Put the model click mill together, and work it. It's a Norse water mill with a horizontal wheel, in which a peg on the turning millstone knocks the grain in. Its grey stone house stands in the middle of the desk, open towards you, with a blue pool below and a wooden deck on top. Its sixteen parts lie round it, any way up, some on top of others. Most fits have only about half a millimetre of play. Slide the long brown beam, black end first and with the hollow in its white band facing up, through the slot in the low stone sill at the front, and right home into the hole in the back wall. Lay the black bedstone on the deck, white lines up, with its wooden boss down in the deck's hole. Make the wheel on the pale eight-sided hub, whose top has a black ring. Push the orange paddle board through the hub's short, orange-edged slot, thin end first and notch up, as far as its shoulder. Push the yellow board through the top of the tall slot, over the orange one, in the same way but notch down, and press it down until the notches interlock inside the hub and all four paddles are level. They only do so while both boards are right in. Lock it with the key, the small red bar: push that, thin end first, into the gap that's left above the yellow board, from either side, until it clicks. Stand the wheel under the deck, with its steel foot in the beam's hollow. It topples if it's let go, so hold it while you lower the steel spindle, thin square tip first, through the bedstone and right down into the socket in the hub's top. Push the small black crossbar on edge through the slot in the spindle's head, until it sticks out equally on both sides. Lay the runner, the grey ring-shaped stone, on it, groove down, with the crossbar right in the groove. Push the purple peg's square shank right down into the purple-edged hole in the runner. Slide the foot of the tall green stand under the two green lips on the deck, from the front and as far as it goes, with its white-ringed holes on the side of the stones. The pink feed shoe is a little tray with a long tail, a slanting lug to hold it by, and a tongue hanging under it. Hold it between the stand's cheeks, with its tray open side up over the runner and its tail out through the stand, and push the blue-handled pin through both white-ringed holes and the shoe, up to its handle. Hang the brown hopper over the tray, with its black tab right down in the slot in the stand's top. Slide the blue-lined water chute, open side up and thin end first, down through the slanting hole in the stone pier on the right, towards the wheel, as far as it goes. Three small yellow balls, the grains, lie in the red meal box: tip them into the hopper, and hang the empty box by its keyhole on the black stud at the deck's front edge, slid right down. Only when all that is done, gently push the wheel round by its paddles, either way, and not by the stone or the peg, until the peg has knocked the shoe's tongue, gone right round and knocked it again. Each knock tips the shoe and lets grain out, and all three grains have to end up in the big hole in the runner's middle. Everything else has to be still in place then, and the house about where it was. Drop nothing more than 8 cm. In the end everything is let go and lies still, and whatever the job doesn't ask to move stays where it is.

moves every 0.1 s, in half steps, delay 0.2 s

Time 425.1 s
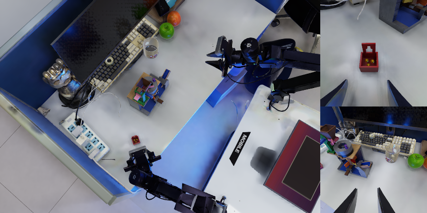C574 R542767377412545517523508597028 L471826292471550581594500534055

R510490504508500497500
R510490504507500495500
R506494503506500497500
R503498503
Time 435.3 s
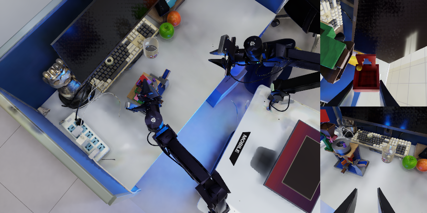C574 R545764378413546519522501598028 L482760351479503598456411493034

L503508500
L503508500
L503508500
L501506501
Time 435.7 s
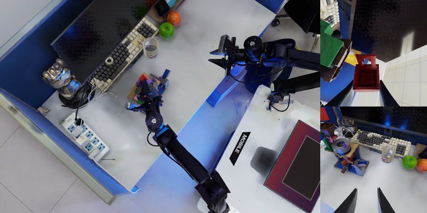C574 R545764378413546519522501598028 L482759350479501598454412491034

L501504501
hold
hold
hold
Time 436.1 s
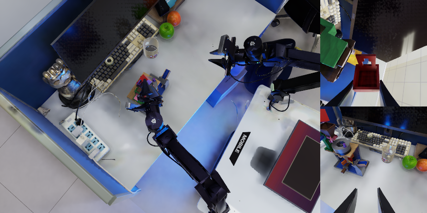C574 R545764378413546519522501598028 L482760350480501598453412492034

L518500486491500510490
L535498470480500522490
L538498461473498530490
L535502464472498534490
L530518467469498531490
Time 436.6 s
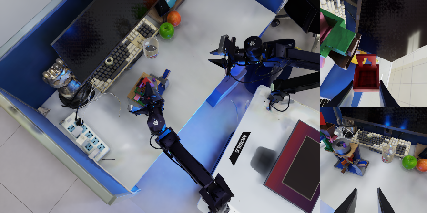C574 R545764378413546519522501598028 L486760347480507598460408499034

L527520470469498531490
L526518472468498533490
L526518472468500533490
L524522473468500533490
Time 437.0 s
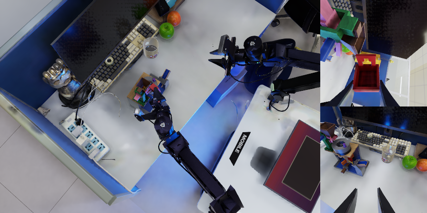C574 R545764378413546519522501598028 L492762341477521595479404516034

L523526478468498533490
L520530481468498533490
L519530482470498533490
L515534487470498533490
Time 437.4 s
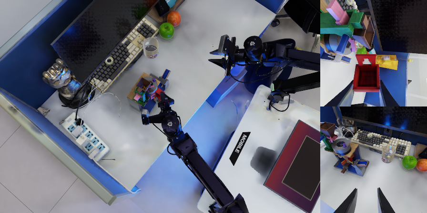C574 R545764378413546519522501598028 L497766337472534590498406535034

L512532489468498533490
L510534492468498533490
L507536495468498533490
L504536498469498534490
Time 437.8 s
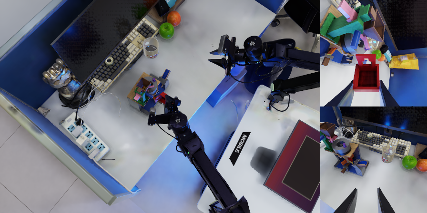C574 R545764378413546519522501598028 L501772335465544583515416551034

L501540501468498533490
L500538503468498533490
L499538504468498533490
L498532509468498533490
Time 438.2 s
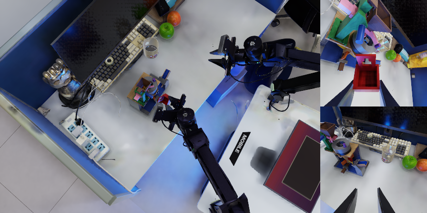C574 R545764378413546519522501598028 L503779336456551574531431565034

L496530510469498534490
L495532509469498534490
L493532510469498534490
L492528512470498533490
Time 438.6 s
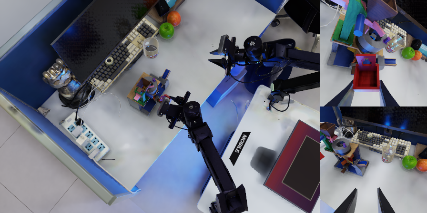C574 R545764378413546519522501598028 L504786339446555564543453577034

L494530513472498534490
L491532513472496534490
L491528513475496531490
L491518510481496524490
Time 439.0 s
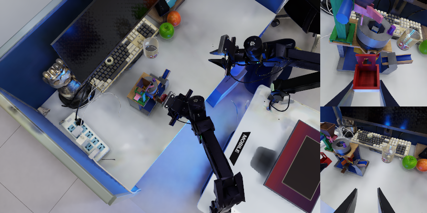C574 R545764378413546519522501598028 L504794341436554554551477583034

L486508509488498516490
L482506508492498512490
L483504506493496510490
L485504505492496509490
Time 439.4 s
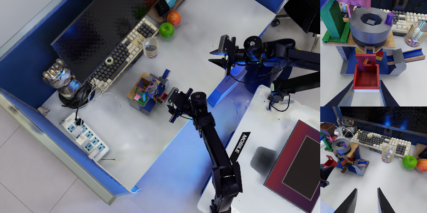C574 R545764378413546519522501598028 L503799344430552549553492584034

L485502505493496507490
L486504504495498509490
L486506504495496509490
L489502501495496506490
